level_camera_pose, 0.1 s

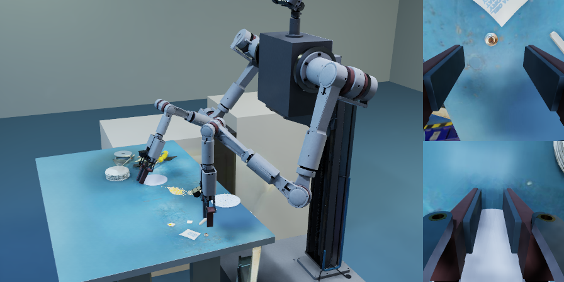R -297 865 1901, -39 89 -22, -49 0 87, 20. L -12 824 1483, 0 100 0, -21 0 98, 54. Camera 883, 0 34 94, 100 0 0
R426716725461589478451500587020 L497706621500600500479500598054

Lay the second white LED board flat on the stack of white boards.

R429716727460589479454500589020 L497706621500600500479500598056
